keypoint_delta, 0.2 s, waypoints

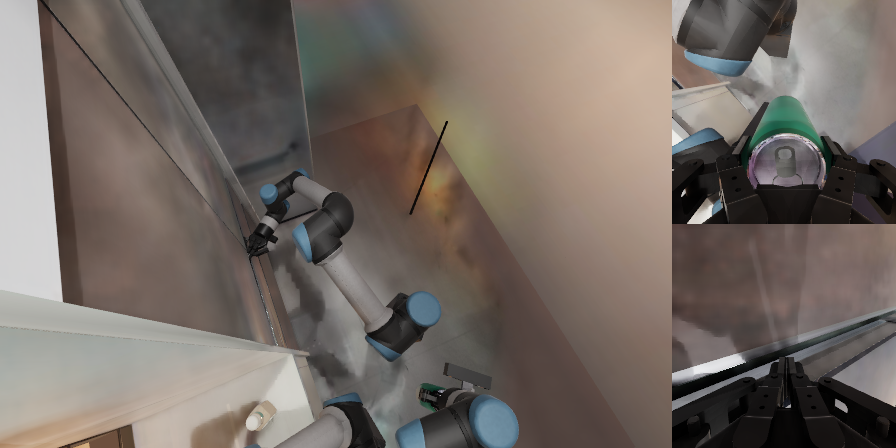R -368 1283 381, -44 -7 -90, 90 -1 -44, 1. L 256 894 -96, 0 100 1, 95 0 -31, 59. Camera 1546, 0 92 38, 100 0 0

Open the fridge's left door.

R501495501504501497496501501 L500500500462499512539500488
